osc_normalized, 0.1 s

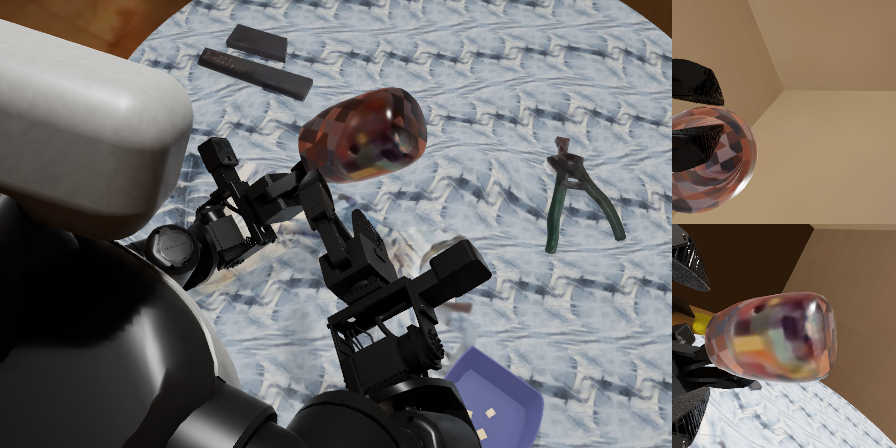R 373 -56 261, 75 63 -20, 19 -50 -85, 92. L 463 -38 233, 56 -56 61, -65 15 74, 19. Camera -34 -266 967, 44 23 -87, 45 -89 0

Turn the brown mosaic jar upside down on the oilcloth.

[0.063, 0.051, -0.020, -0.015, -0.014, -0.012, -1.00, 0.000, 0.000, 0.000, 0.000, 0.000, 0.000, 1.00]
